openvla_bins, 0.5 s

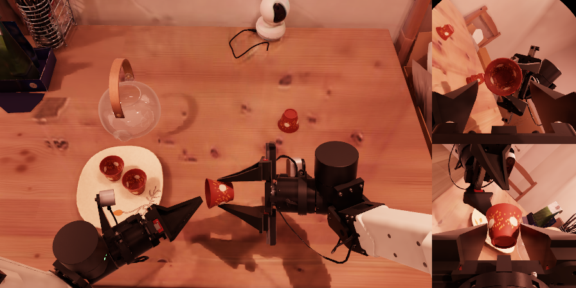R 16 82 673, -98 -1 21, -3 -98 -17, 43. L -40 100 663, 84 -46 28, 21 -19 -96, 62. Camera 769, -1 -58 -82

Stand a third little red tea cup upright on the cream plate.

128 128 128 128 128 128 87 131 126 129 127 130 128 204
